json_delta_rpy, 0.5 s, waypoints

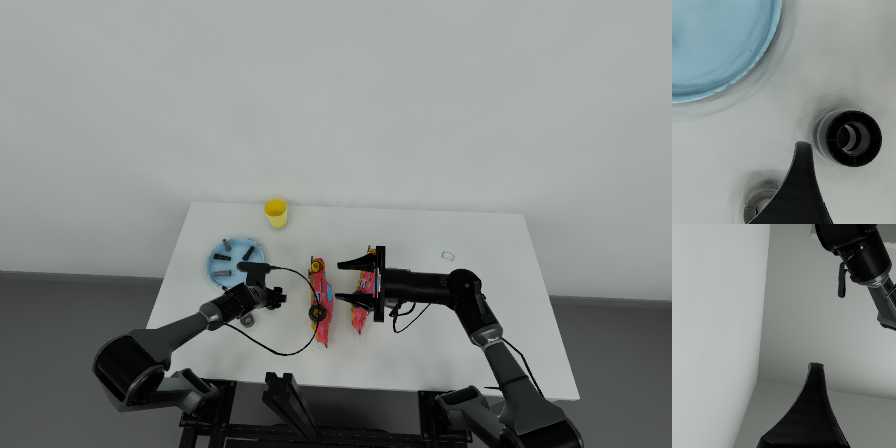R 169 -34 395, 4 100 -7, -99 3 -15, 54. L 265 185 88, 44 -2 -90, -3 -100 0, 63. Camera -134 -39 1023, 57 3 -82, 5 -100 -1

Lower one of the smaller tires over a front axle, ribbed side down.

{"right": {"position": {"x": 0.0, "y": 0.2, "z": 0.1}, "grip": 0.55}, "left": {"position": {"x": 8.9, "y": -4.3, "z": -41.4}, "rotation": {"roll": -0.3, "pitch": 0.5, "yaw": -0.3}, "grip": 0.64}}
